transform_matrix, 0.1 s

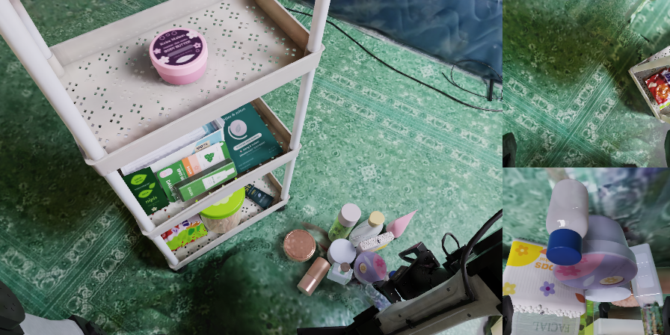R 158 -363 96, 38 31 -87, -64 77 -1, 97. L 269 395 489, 46 -1 -89, 2 -100 2, 98. Camera -35 -34 945, 49 -2 -87, -4 -100 0
right matrix: -0.666 -0.643 0.378 0.158 -0.564 0.766 0.308 -0.363 -0.488 -0.008 -0.873 0.096; gripper: 0.097
left matrix: 0.888 0.017 0.459 0.269 0.024 -1.000 -0.009 0.395 0.458 0.019 -0.889 0.489; gripper: 0.098

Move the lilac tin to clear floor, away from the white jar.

right matrix: -0.660 -0.649 0.379 0.158 -0.560 0.761 0.328 -0.353 -0.501 0.005 -0.865 0.093; gripper: 0.098
left matrix: 0.888 0.017 0.459 0.270 0.024 -1.000 -0.009 0.395 0.459 0.019 -0.888 0.489
